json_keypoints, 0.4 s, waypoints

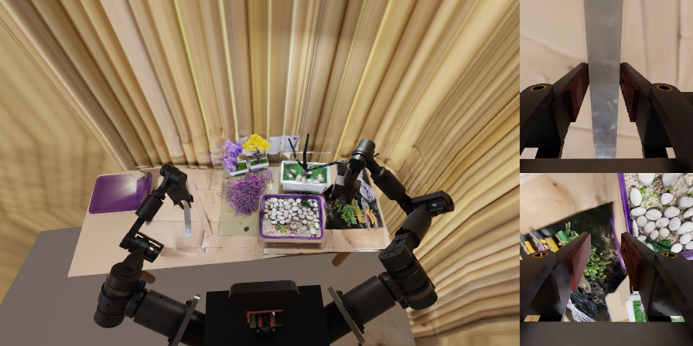R 413 -362 189, -1 -1 -100, 34 94 -1, 33. L 536 385 16, -1 0 -100, 14 -99 0, 32. Camera -118 3 1385, 52 -1 -85, -5 -100 -2
{"right": {"points": [413.9, -360.7, 308.6, 404.0, -387.0, 189.0, 422.2, -337.3, 188.3]}, "left": {"points": [537.1, 385.1, 135.6, 540.1, 359.1, 15.6, 532.7, 410.8, 15.5]}}

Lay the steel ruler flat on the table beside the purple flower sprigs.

{"right": {"points": [413.9, -360.8, 308.6, 403.8, -387.6, 188.9, 422.6, -336.7, 188.2]}, "left": {"points": [512.8, 345.8, 173.3, 514.6, 336.4, 53.2, 510.7, 356.0, 53.3]}}
